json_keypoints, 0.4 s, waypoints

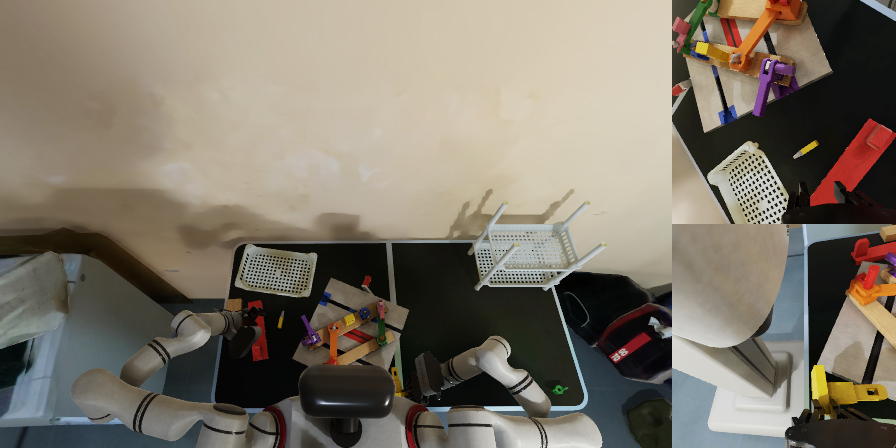R 104 -183 147, -19 50 -84, 98 10 -17, 12. L 322 268 151, 32 -30 -90, -64 63 -44, 34. Camera -12 21 1329, 50 0 -87, 0 -100 0
{"right": {"points": [127.6, -243.1, 248.6, 88.7, -184.5, 150.1, 119.9, -181.4, 144.8]}, "left": {"points": [283.0, 303.9, 258.9, 304.4, 284.9, 139.3, 338.8, 251.2, 162.9]}}

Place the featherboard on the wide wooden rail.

{"right": {"points": [233.7, -159.3, 278.1, 198.4, -107.4, 175.3, 217.1, -100.3, 174.5]}, "left": {"points": [283.0, 303.7, 259.1, 304.4, 284.8, 139.4, 339.0, 250.9, 163.1]}}
